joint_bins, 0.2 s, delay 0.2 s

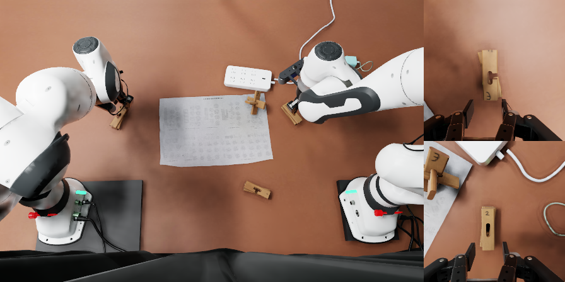R joints -22 -7 60 -157 6 152 -2, 320 -308 92, 1 -6 -100, 58 -82 6, 46. L joints 59 -25 -96 -154 -54 146 -143, 347 353 66, 0 -1 -100, 44 90 -1, 46. Camera -165 29 1102, 33 -1 -94, -1 -100 1

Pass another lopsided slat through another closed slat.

124 137 128 128 109 133 141 132 128 128 128 128 128 128 128 132
